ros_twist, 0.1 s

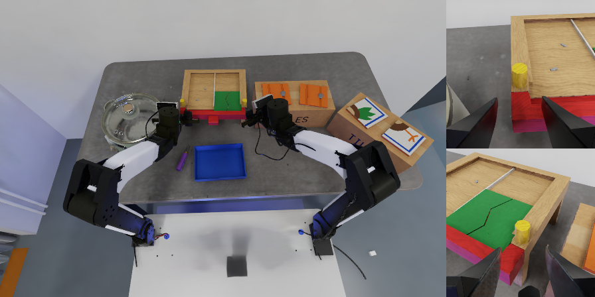R 426 -87 167, 81 40 -43, 45 -89 0, 40. L 428 183 160, 89 -7 -44, -8 -100 -1, 41. Camera -117 22 862, 47 0 -88, -3 -100 -2

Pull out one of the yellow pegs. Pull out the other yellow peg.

right_twist: {linear: {x: 0.000, y: 0.000, z: 0.000}, angular: {x: 0.00, y: 0.00, z: 0.00}}
right_gripper: {position: 0.040}
left_twist: {linear: {x: -0.004, y: 0.001, z: -0.002}, angular: {x: 0.00, y: 0.00, z: 0.00}}
left_gripper: {position: 0.040}
